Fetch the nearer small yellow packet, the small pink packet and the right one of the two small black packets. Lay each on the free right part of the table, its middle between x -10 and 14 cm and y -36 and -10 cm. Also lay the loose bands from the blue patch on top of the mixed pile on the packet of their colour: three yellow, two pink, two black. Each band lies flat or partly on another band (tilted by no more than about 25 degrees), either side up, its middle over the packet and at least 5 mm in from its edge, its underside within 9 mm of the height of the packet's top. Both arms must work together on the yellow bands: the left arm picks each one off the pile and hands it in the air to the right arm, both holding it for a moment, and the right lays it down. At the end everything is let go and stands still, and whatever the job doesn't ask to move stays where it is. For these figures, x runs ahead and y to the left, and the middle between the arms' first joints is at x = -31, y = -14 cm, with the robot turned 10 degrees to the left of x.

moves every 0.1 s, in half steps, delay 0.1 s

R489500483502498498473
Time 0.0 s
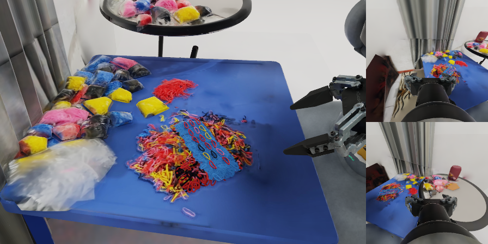C540 R537577512419557483478499598100e682540499 L531579345423559523531504595103e677540348

R480502467502496494473
R455498427503488492480e463512577
R439500402505484488495e441454691
R430504381507480485500
R437524376511478479500e295372787
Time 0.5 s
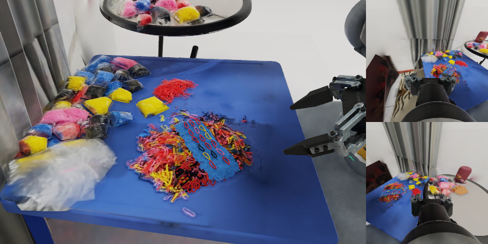C540 R525576496425563479471498596077e668537520 L531579345423559523531504595103e677540348

R433540374510478475500e235408723
R430550381512476475500e211450642
R423560399516478477500e224476571
R413568404516480477500e229484527
R403586402517482479500e229486497
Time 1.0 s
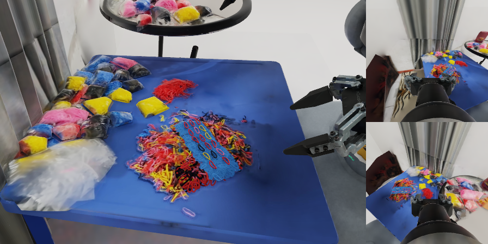C540 R512585469440574470457502590077e620526553 L531579345423559523531504595103e677540348

R393602401519482481500e237498466
R387620404519482483500e257508443
R388626414519482487500e288512424
R402620439515488489500e350520420
R425612459509492489500
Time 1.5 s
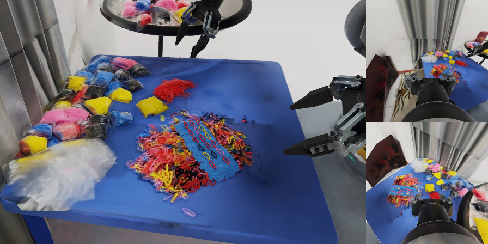C540 R491610445454583469445501584077e578530544 L531579345423559523531504595103e677540348

R444596472507494491500
R454582479506496494500
R469554488e454492467
R482536495502500496500e459478481
R488514503
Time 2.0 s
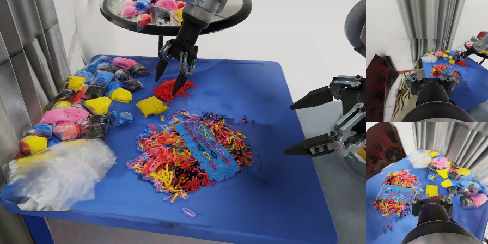C540 R482627439460587470442502582077e564534532 L531579345423559523531504595103e677540348

R494504502
hold
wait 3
R494502500
R490506501
R488506499
